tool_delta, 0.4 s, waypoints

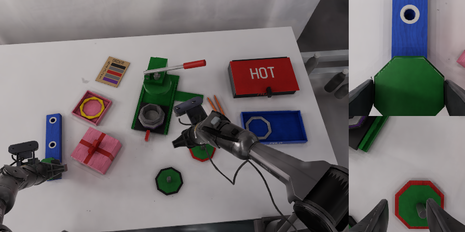R 59 765 293, -11 95 29, 92 -1 40, 37. L -382 806 203, -6 93 38, 98 -1 18, 69. Camera 860, 0 91 42, 100 0 0

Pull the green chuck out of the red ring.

R484512510500506503499 L497501504500501502488
